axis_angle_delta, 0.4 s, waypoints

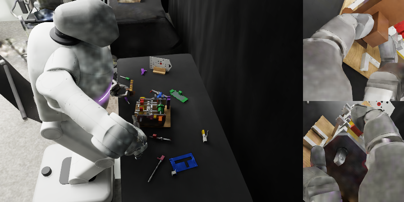R 249 -81 116, -27 96 0, -4 -1 100, 47, tips -51 -67 200, -48 -125 200, -24 -78 97, -5 -82 91, 16 -87 80. L 229 157 117, 99 -14 3, -14 -99 0, 14, tips -42 83 193, -42 105 193, -25 77 99, -5 79 94, 14 83 85. Camera 259 -829 1058, 8 68 -73, 99 -12 0

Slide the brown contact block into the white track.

right rotation: -0.61 -0.80 0.03 0.1; gripper: 5.0; thumb: 0.0 -0.1 0.0; index: 0.0 0.0 0.0
left position: -2.5 -8.1 -5.1; rotation: -0.23 0.39 -0.89 2.3; gripper: 0.0; thumb: 0.0 0.0 0.0
